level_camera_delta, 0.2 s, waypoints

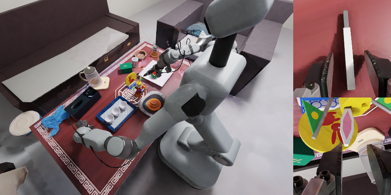R -14 787 765, -65 74 17, -51 -26 -82, 27. L -476 1022 380, -28 86 43, 84 0 54, 30. Camera 1035, 0 83 56, 100 0 0

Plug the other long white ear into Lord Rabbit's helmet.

R500500500500500500501 L500502502500500499499
